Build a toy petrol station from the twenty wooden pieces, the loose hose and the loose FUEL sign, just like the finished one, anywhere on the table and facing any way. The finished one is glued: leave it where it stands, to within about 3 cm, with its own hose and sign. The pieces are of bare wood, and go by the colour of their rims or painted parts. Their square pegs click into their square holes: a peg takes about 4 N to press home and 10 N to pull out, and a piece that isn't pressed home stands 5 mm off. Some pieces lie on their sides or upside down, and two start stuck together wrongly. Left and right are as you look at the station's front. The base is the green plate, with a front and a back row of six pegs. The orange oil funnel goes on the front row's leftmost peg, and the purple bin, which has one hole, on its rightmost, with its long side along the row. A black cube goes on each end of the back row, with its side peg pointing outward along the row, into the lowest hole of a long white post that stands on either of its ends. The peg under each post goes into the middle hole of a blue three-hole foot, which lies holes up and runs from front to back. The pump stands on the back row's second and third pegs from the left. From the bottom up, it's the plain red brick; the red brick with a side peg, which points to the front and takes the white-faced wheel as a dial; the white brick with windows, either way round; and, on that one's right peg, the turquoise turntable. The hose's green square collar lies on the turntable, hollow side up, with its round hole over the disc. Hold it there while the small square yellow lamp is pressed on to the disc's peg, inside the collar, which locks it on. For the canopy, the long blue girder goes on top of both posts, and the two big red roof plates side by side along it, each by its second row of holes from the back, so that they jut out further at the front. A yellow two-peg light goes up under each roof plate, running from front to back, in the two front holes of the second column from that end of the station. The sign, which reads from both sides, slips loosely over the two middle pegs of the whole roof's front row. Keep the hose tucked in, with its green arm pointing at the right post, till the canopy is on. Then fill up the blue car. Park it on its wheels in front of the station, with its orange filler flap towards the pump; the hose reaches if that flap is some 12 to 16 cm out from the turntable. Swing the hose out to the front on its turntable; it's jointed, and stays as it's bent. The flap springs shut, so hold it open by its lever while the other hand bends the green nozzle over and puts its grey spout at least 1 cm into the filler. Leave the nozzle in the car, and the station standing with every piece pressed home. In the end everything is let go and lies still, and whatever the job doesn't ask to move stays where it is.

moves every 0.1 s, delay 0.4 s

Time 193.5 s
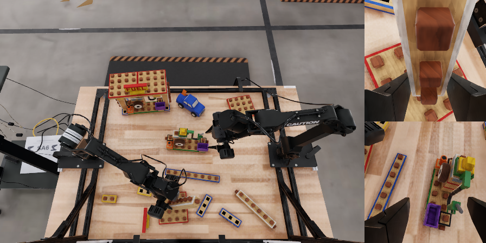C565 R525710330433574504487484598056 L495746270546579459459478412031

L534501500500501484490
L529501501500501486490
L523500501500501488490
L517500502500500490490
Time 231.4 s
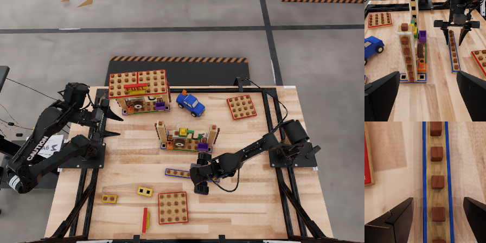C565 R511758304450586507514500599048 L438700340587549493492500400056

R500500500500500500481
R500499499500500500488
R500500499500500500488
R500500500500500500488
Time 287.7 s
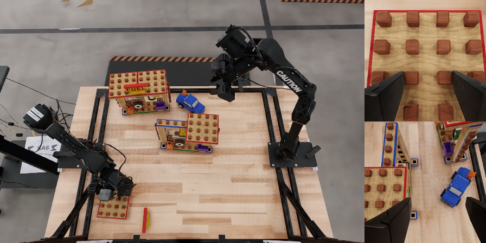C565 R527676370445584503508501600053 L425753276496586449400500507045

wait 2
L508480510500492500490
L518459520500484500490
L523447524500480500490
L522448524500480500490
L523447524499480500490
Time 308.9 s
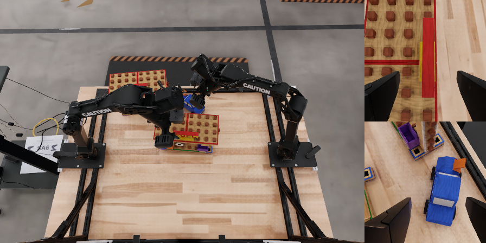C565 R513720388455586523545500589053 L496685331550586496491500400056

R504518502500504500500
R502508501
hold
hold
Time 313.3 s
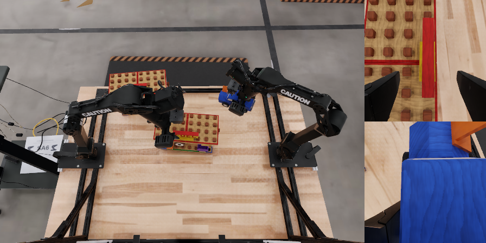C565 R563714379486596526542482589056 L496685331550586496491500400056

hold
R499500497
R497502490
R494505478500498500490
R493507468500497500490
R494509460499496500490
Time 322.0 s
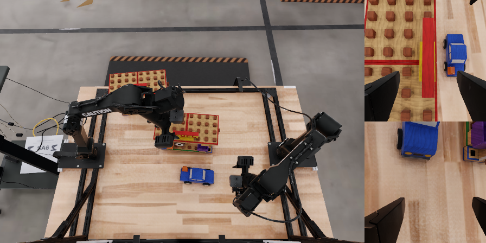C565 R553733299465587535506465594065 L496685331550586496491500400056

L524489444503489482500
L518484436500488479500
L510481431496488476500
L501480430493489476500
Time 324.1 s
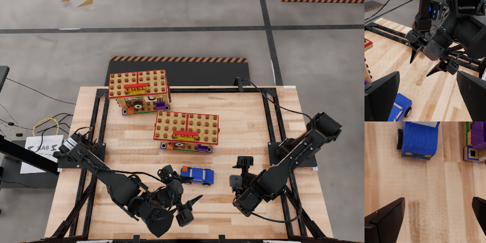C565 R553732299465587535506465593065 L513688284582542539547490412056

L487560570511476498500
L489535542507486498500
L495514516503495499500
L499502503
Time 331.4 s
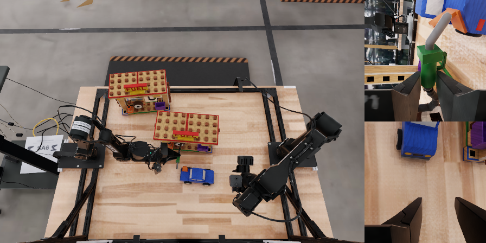C565 R552732299465587535506465594031 L495741322596527505473596490013

L498499500508504500490
L497500500508504501490
L498499501506503500490
L498499501506503500490
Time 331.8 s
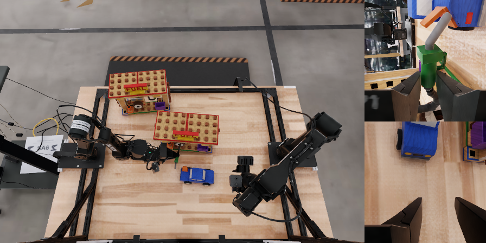C565 R552732299465587535506465594031 L494741322596529502471596504013

L498499501507504500490
L498498501508504500490
L498498501508504500490
L499498501507503500490
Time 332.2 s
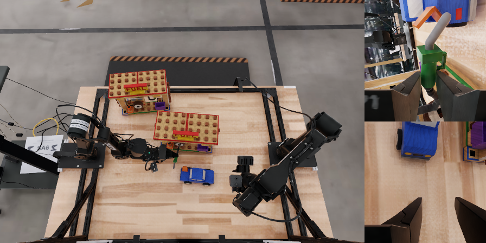C565 R552732299465587535506465594031 L493741322596529499471595514013

L499499500504502500490
hold
hold
L501498501
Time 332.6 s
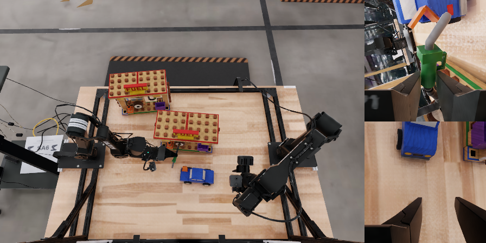C565 R552732299465587535506465594031 L492741322595530497471592525013

hold
hold
hold
hold
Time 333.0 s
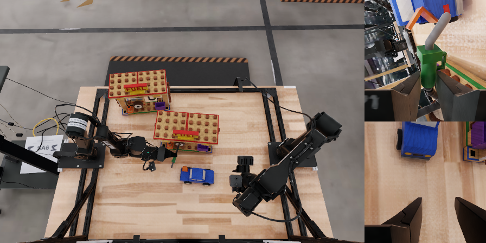C565 R552732299465587535506465594031 L492741322595531497471592527013

hold
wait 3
R496500498
R486499496499500499500
R472499494498500497500
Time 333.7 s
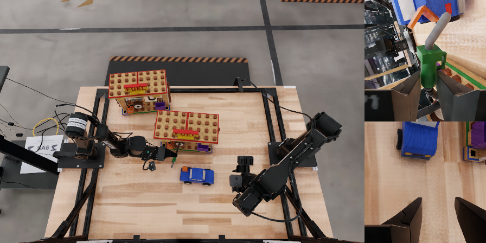C565 R552732299465587535506465594031 L492741322595530497472592527013

R458499494497500497500
R448501496496499497500
R441503500495499497500
R437506505495499498500
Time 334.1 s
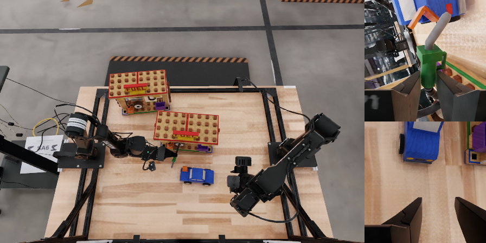C565 R549732298466588534506466594031 L492741322595530497472592527013

R437509512496499498500
R441510517496498499500
R450510518497498500500
R462509516498499500500
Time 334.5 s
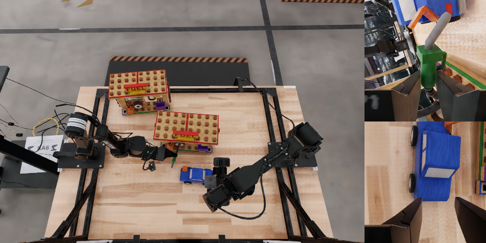C565 R528733296470591528503471596031 L492741322595530497472592527013

R477506510
R490503505
R498501501
hold
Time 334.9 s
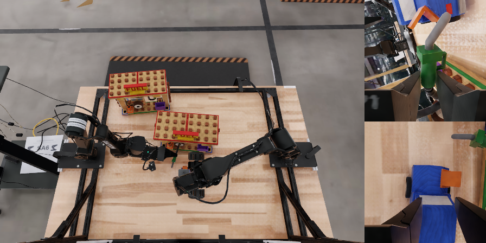C565 R506738302471593523501477597031 L492741322595530497472592527013

hold
hold
R501501506498500500469
R501502512497500499469
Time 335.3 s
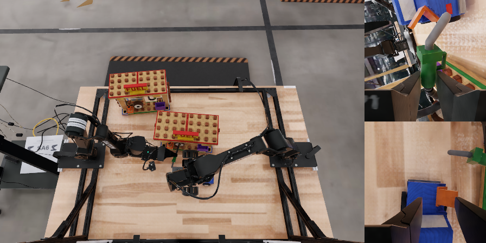C565 R502739304471593522501477597031 L492741322595530497472592527013

R502503514496500498482
R502503514497500498500
R502503514496500499500
R502504514496500499500
R502504515496500498500
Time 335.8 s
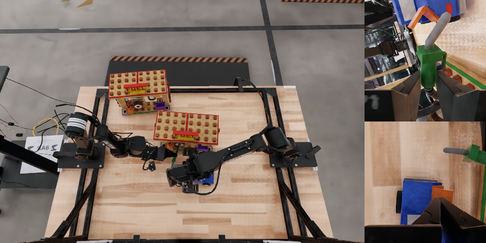C565 R502740308472594519501481598000 L492741322595530497472592527013

R501502511
R501507504
R500512500
R500515499
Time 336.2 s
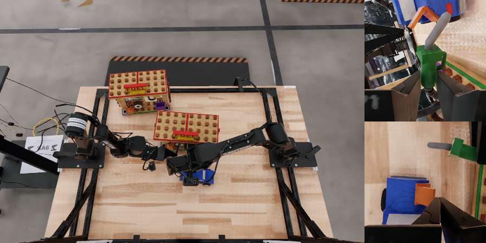C565 R503741313475596514501486599000 L492741322595530497472592527013

R500515500
R500511500
R499502496
R499494491
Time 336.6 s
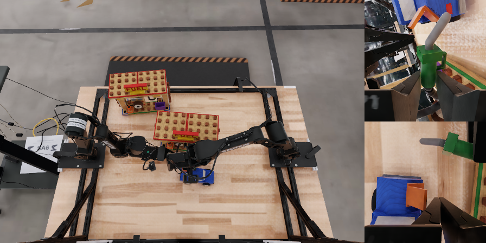C565 R503745314475596513501487599000 L492741322595530497472592527013

R499492490
R499494490506499503500
R498496489513498505500
R499497490512498504500
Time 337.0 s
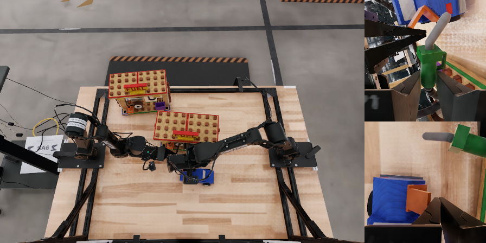C565 R503747313475596513500487599000 L492741322595530497472592527013

R499497491512500506500
R498499491513502509500
R499500492511501508500
R499500494507502507500 L502501500500497502490
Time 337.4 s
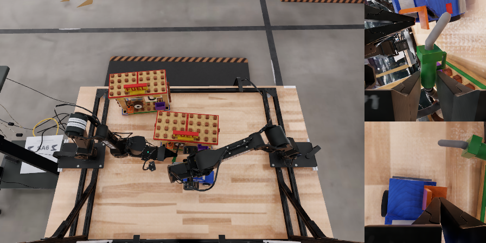C565 R502745308470592524498474597000 L492741322595530497472592527013

R499501497506504508500 L504500500500495503490
R499501496507505509500 L506500501500493504490
R499500495506504509500 L505501501500493505490
R500500497506504509500 L506501501500493505490
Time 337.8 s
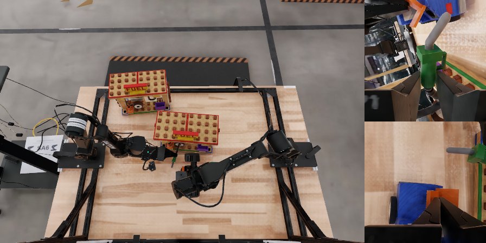C565 R502744306462585536502462593000 L492741322595530497472592527013

R500501498506504509500 L506500500500493505490
R500502498506504509500 L507501500499492505490
R499502498507503508500 L506501500499492505490
R500501499504502505500 L506500500500493504490
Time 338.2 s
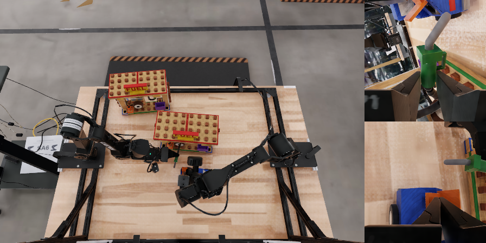C565 R501745304454577545512455588000 L494741323593536506464590524013

L506500501500493504490
L505501500500493505490
L505500501500494504490
L504501500500495503490
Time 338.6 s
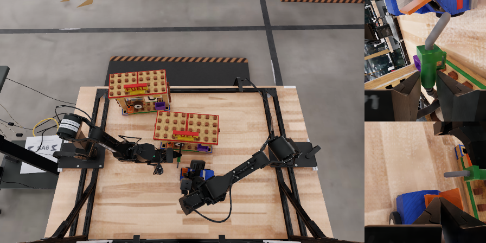C565 R501745303448567553521450584000 L497741323590542515456587520013

L504501500500496503490
L504501501500496503490
L503501500500496503490
L503501500500496503490
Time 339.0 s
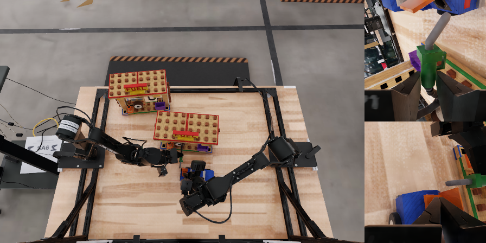C565 R501745304447566554522449583000 L499741323585547523449585516013

L503500500500496502490
L501501500500498502490
L501501500500498502490
L502501500500497502490
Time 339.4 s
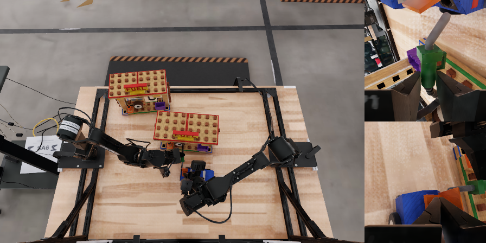C565 R501745304447566554522449583000 L500741323582550528446583513013

L503501500500497502490
L503501500500497502490
L502501500500497502490
L502502500500497502490
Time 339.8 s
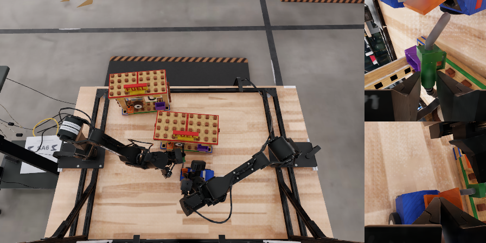C565 R501745304447566554522449583000 L501741323579552531443581511013

L502502500500497502490
L502501500500497503490
L502501499
hold
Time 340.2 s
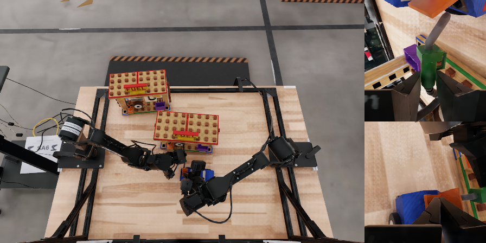C565 R501745304447566554522449583000 L502741323577554534441580508013

hold
hold
hold
hold
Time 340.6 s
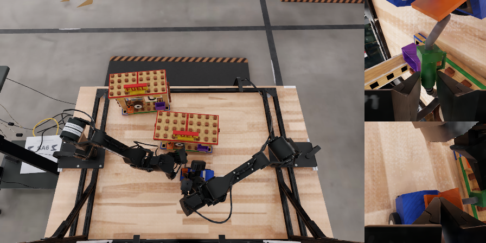C565 R501745304447566554522449583000 L503742323574556537438578506013

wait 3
L500502498501500500490
L500504496502500501490
L500503496
L500502496501501500490
L500503496
L499504497502501501490
L499503497
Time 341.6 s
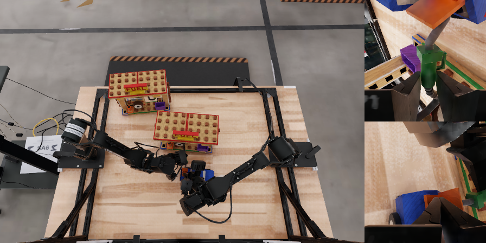C565 R501745304447566554522449583000 L503743322574556538438578508013

L500502497
L500502497
L500503497
L500503497
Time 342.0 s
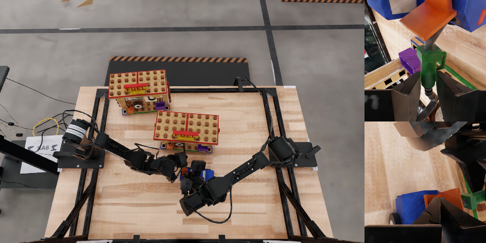C565 R501745304447566554522449583000 L503744321574555538437577510013

L500503498
L500503498501500500490
L500502497
L500502497
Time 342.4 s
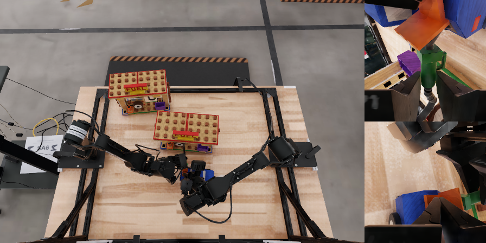C565 R501745304447566554522449583000 L503745320574555538437577510013

L500503497
L500503497
L500502497501501500490
L500502498
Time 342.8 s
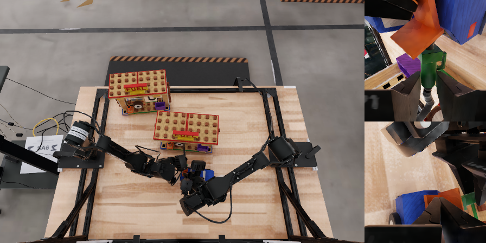C565 R501745304447566554522449583000 L503746319574555538437577511013

hold
hold
hold
hold
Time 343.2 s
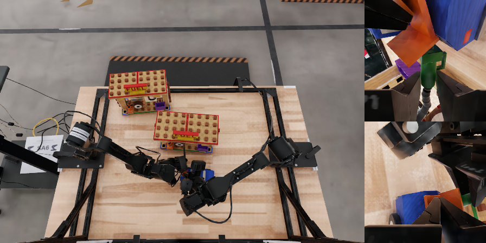C565 R501745304447566554522449583000 L503747318574554539438577511013

hold
R501497499
R502494498
R504491497
R504490496
R505489495 L500499501500499500514
R506489495 L500500500500500500512
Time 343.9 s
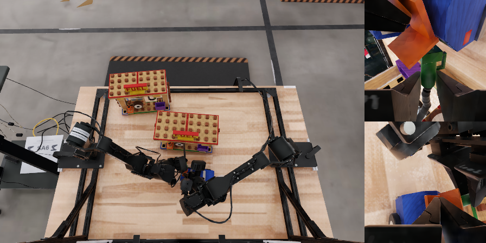C565 R502744303447566554522449583000 L503747318575554539438577511013

R507488494 L500500500500500500510
R504492496
R505492496 L496496498
R506491495 L492493496
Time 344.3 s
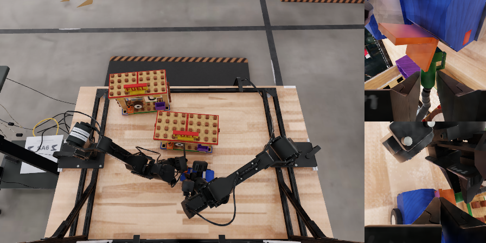C565 R503740301447566554522450584000 L503747318574555538437577512024

R507488494 L489492494
R507488494 L490492495
R506489494 L491493496
R504493496 L494495498
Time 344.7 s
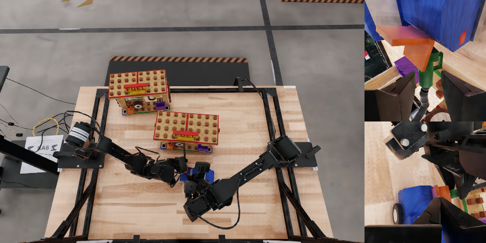C565 R505737300447566554522449583000 L502747317574555538437577512024

R510477491500500500540 L485480493500500500516
R517460484500500500540 L474463488500500500516
R512469488500500500531 L481471491500500499510
R505489497500500500511 L494491498
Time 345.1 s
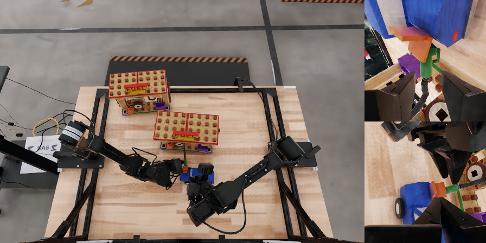C565 R508733297447566554522449583000 L498744315574555538437577512024

R499501502
hold
hold
hold
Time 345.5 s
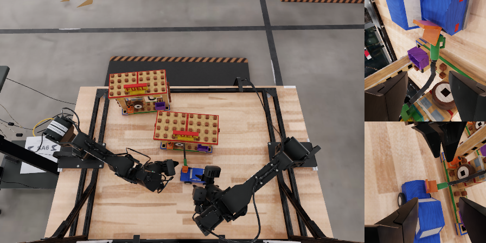C565 R512722293447566554523450584040 L492734312575554538438577512040

hold
hold
hold
hold
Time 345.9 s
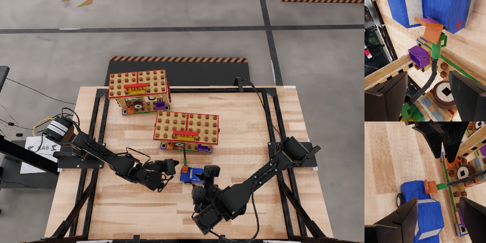C565 R512722293447566554522450583040 L492734312575554538438577512040

hold
hold
hold
hold
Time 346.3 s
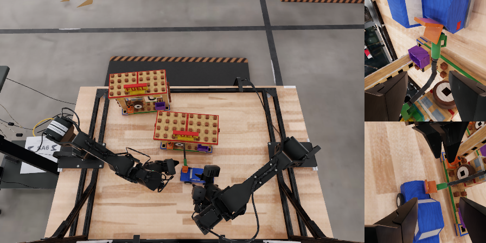C565 R512722293447566554522450583040 L492734312575554538438577512040

hold
hold
hold
hold
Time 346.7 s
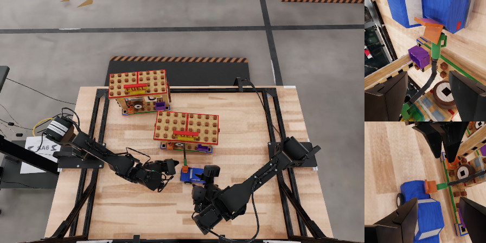C565 R512722293447566554522450583040 L492734312575554538438577512040

done
